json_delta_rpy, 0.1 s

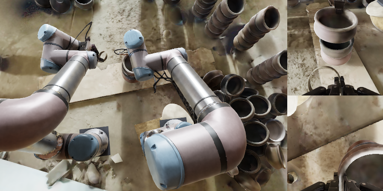R 395 -93 229, -1 -21 -98, 31 93 -20, 9. L 451 150 220, -12 -57 -81, -98 21 0, 4. Camera 77 4 1119, 16 -8 -98, -12 -99 6

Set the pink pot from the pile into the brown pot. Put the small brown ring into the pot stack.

{"right": {"position": {"x": -0.3, "y": -0.4, "z": 0.0}, "grip": 0.00}, "left": {"grip": 0.00}}
